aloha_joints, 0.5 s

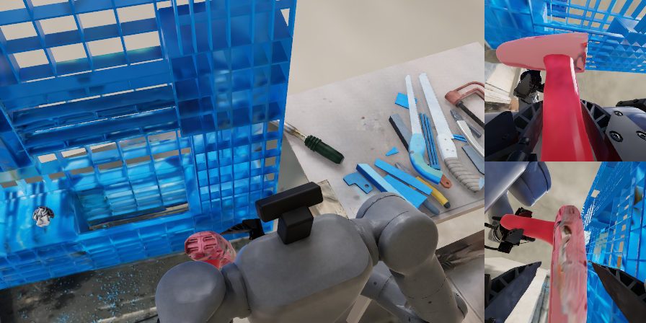R joints 60 70 -111 -118 16 -33 58, 168 79 208, 10 92 37, 95 -20 24, 82. L joints 23 62 59 -139 -83 28 -74, 64 126 270, 57 -81 13, -1 15 99, 42. Camera -310 234 1276, 53 -21 -82, -37 -93 0
[0.405, 1.080, 1.031, -2.428, -1.450, 0.485, -1.291, 0.51, 1.041, 1.224, -1.942, -2.051, 0.281, -0.571, 1.006, 0.99]

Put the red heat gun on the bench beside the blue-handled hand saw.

[0.405, 1.080, 1.031, -2.428, -1.450, 0.485, -1.291, 0.00, 1.049, 1.329, -2.006, -2.108, 0.133, -0.494, 0.939, 0.99]
